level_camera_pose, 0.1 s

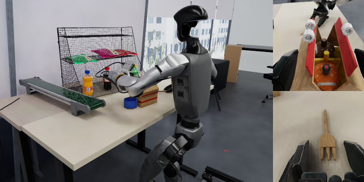R 202 434 1317, -90 42 -11, -11 1 99, 46. L 14 297 1091, 70 26 67, 69 2 -72, 71. Camera 443, 0 32 95, 100 -1 0
R551608579410542489489501599046 L503574523570526567569502428071

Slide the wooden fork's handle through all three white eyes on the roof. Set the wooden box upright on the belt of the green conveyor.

R550609579409541490490500599046 L504575523571526565567501426072
